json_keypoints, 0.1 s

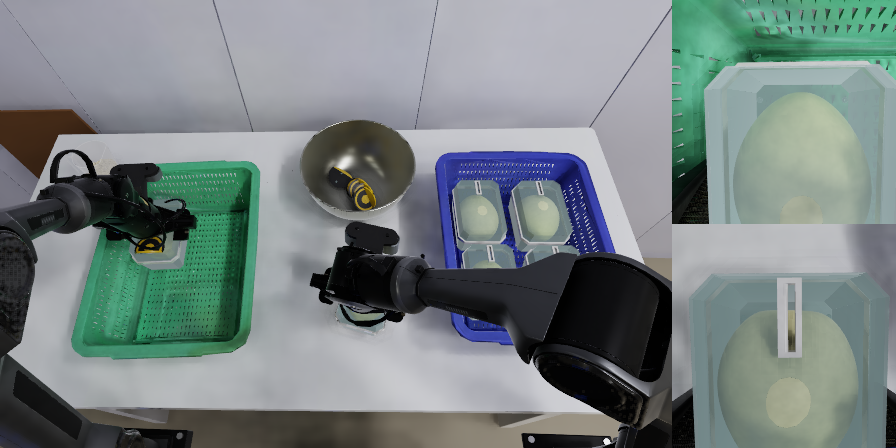R 247 -13 52, 24 -8 -97, -27 -96 1, 82. L 366 356 61, 25 9 -96, 5 -100 -8, 82. Camera 1 5 728, 50 4 -87, 2 -100 -4
{"right": {"points": [218.3, -3.6, 168.2, 260.9, 35.7, 51.4, 233.5, -62.4, 52.9]}, "left": {"points": [336.3, 344.7, 176.5, 368.3, 305.1, 56.5, 363.6, 406.6, 65.1]}}

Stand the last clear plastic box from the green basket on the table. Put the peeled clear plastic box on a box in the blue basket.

{"right": {"points": [221.4, -3.5, 168.9, 262.1, 29.6, 52.4, 238.6, -54.6, 53.1]}, "left": {"points": [334.5, 344.9, 173.8, 363.8, 312.2, 53.9, 360.6, 399.6, 61.3]}}
